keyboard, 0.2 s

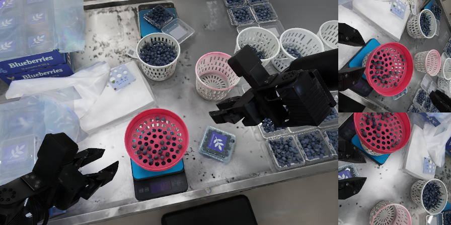R 143 553 255, -38 88 29, 69 6 72, 29. L -148 555 118, 40 77 50, 79 0 -62, 44. Camera 826, 1 91 41, 100 -1 0

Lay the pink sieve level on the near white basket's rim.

esc
